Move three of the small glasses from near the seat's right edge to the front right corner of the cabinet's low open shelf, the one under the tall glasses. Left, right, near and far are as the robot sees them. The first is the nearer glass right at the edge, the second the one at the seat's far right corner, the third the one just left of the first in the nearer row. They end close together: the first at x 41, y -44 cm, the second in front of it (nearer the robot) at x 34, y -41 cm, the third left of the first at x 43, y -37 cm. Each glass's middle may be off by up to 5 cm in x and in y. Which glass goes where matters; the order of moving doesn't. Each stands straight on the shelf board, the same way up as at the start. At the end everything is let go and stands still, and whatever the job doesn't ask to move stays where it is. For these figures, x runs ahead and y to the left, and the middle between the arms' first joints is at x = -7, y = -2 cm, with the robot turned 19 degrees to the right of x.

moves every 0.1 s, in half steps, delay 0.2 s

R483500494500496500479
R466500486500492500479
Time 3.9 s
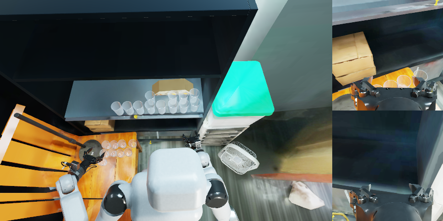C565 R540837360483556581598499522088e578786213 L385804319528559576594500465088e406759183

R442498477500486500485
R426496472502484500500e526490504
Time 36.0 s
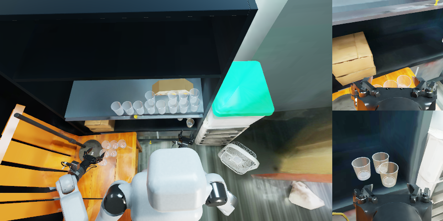C565 R539839361527551582595499469079e582792235 L385804319528559576594500465088e406759183

hold
hold
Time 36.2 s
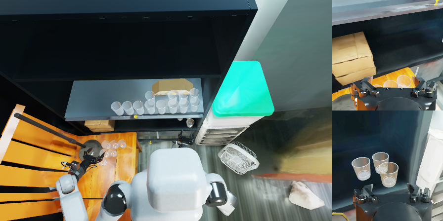C565 R539839361527551582595499469079e582792235 L385804319528559576594500465088e406759183

hold
hold
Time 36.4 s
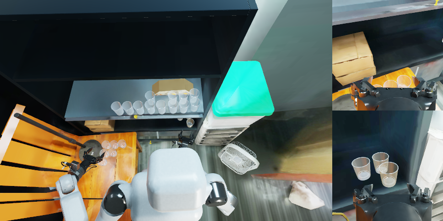C565 R539839361527551582595499469079e582792235 L385804319528559576594500465088e406759183

done
